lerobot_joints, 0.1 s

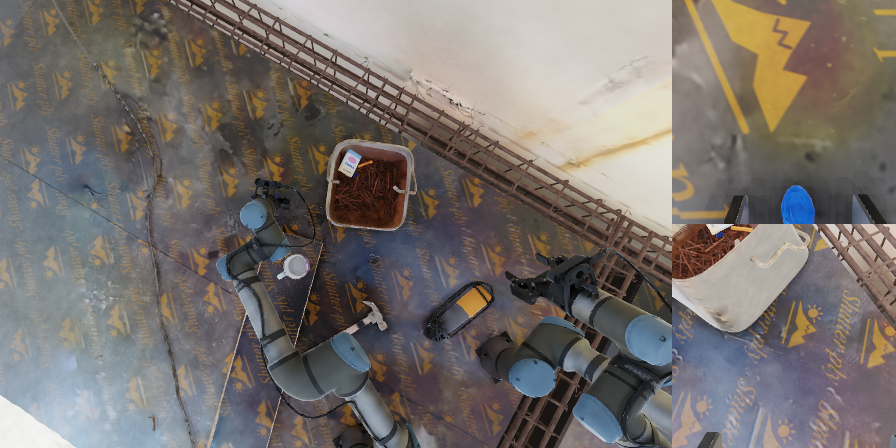R joints -74 -54 -111 -78 84 16, 370 -368 422, 49 1 -87, -2 -100 -2, 87. L joints -91 -156 -38 -62 79 38, 931 108 16, 26 -22 -94, -65 -76 0, 60. Camera 637 19 1281, 7 -4 -100, -51 -86 0
{"right_j1.pos": -73.8, "right_j2.pos": -53.7, "right_j3.pos": -111.0, "right_j4.pos": -78.0, "right_j5.pos": 83.6, "right_j6.pos": 16.0, "right_grip.pos": 99, "left_j1.pos": -90.5, "left_j2.pos": -155.9, "left_j3.pos": -37.9, "left_j4.pos": -61.5, "left_j5.pos": 79.0, "left_j6.pos": 37.8, "left_grip.pos": 68}

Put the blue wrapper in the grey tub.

{"right_j1.pos": -73.8, "right_j2.pos": -53.7, "right_j3.pos": -111.0, "right_j4.pos": -78.0, "right_j5.pos": 83.6, "right_j6.pos": 16.0, "right_grip.pos": 100, "left_j1.pos": -90.5, "left_j2.pos": -155.8, "left_j3.pos": -37.9, "left_j4.pos": -61.6, "left_j5.pos": 79.0, "left_j6.pos": 37.8, "left_grip.pos": 23}
